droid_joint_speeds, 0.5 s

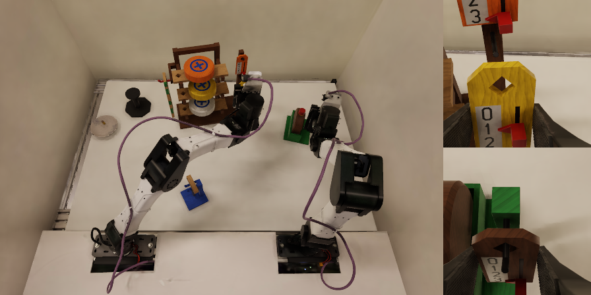R joints -8 95 47 24 6 2, 454 -386 122, 88 -23 -41, -25 -97 0, 39. L joints -50 138 114 18 -52 -3, 513 -99 221, 100 4 -5, 3 -100 -2, 40. Camera -166 -8 964, 50 -1 -86, 0 -100 1

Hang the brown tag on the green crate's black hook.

[0.00, 0.00, 0.02, -0.03, 0.02, 0.01, 0.40, 0.00, 0.00, 0.00, 0.00, 0.00, 0.00, 0.54]
